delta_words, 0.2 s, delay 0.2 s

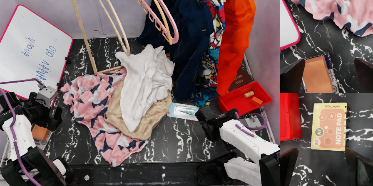R 370 898 345, 78 54 32, 29 15 -95, 86. L -375 857 404, 29 72 63, 87 7 -49, 90. Camera 957, -1 86 51, 100 1 0

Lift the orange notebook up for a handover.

R right 2 down 5 near 2 tipnear 2 ccw 2 tipright 1 open 1 L right 0 tipaway 0 open 1
